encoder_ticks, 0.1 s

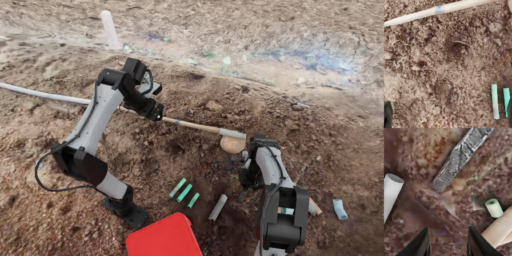R joints 24 108 85 -70 -1 -7, 306 -124 460, -6 -1 -100, 52 -85 -2, 33. L joints 13 77 96 -82 5 11, 278 313 670, 45 1 -89, 2 -100 -1, 98. Camera -143 -142 1254, 56 35 -75, 53 -85 0
2324,3274,3014,1249,2041,1968,33,2193,2929,3143,1110,2104,2169,98

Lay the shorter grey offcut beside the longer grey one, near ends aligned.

2258,3263,3049,1228,2038,1816,41,2193,2929,3143,1110,2104,2169,98
